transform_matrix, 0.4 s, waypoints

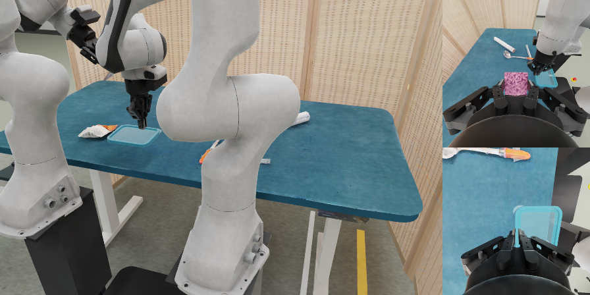R 316 151 99, -1 0 -100, -100 -7 1, 7. L 415 303 248, 7 -74 -67, -99 -10 1, 53. Camera -536 -428 576, 82 30 -50, 34 -94 0
right matrix: 0.067 -0.998 -0.010 0.316 -0.998 -0.067 0.000 0.151 -0.001 0.010 -1.000 0.099; gripper: 0.007
left matrix: 0.074 -0.994 0.074 0.415 -0.668 -0.105 -0.737 0.303 0.741 0.005 -0.672 0.248; gripper: 0.053

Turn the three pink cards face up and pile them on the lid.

right matrix: 0.054 -0.999 -0.002 0.310 -0.999 -0.054 0.005 0.179 -0.005 0.002 -1.000 0.034; gripper: 0.000
left matrix: 0.054 -0.996 0.065 0.422 -0.463 -0.082 -0.882 0.313 0.885 0.018 -0.466 0.243
